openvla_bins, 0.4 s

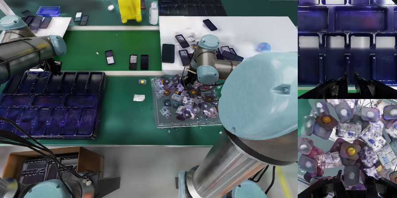R 233 -87 847, -3 46 89, -90 38 -23, 49. L -526 -149 823, 0 46 89, -100 0 0, 17. Camera 741, 1 -46 -89

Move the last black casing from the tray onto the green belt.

128 128 128 128 128 128 144 39 148 117 128 128 128 50
